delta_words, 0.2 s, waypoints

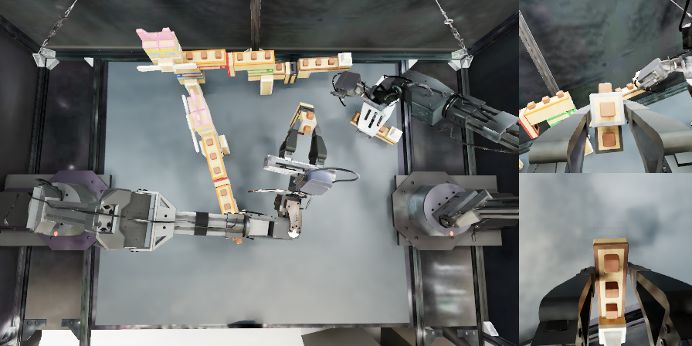R 292 798 230, -2 100 -4, 48 4 88, 31. L 110 649 175, 18 -10 98, 96 23 -15, 31. Camera 850, 2 99 11, 100 -2 0

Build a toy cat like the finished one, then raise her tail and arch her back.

R left 8 up 17 away 3 cw 4 tipleft 1 close 31 L right 0 close 31
